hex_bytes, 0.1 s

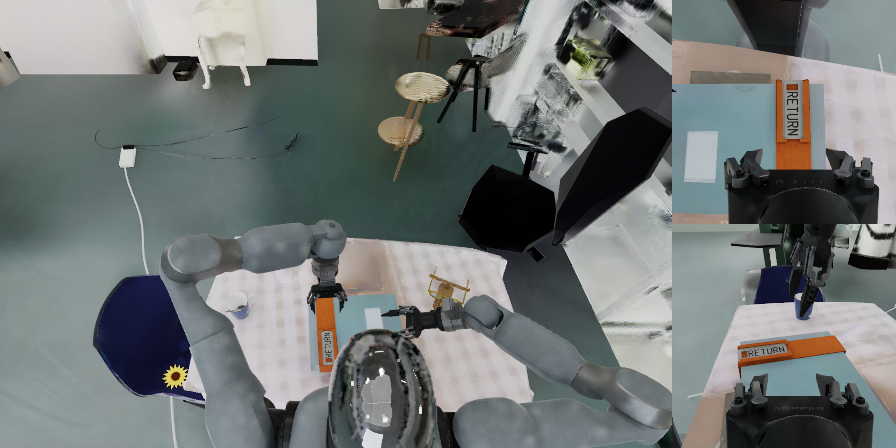R 163 1044 446, -86 50 11, 13 0 99, 59. L -12 1033 482, 2 97 -25, -100 0 -8, 77. Camera 1258, 1 78 63, 100 -1 0

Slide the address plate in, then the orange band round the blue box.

80080080080080080068A7FD7FD7FD8008008003AC
